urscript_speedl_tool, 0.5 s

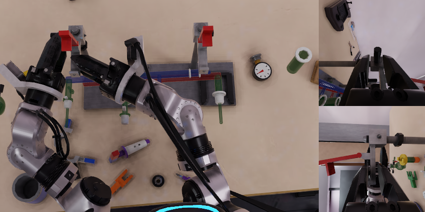R -146 718 293, -89 1 46, 1 100 0, 20. L -184 729 338, 25 -2 97, 0 -100 -2, 27. Camera 927, 0 96 28, 100 0 0

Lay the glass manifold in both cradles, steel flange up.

speedl(in_tool([0.035, -0.022, -0.087, -0.30, 0.05, -0.39]), a=5) # right
rq_move(192) # right
speedl(in_tool([-0.024, -0.046, -0.080, -0.08, -0.12, 0.50]), a=5) # left
rq_move(160) # left
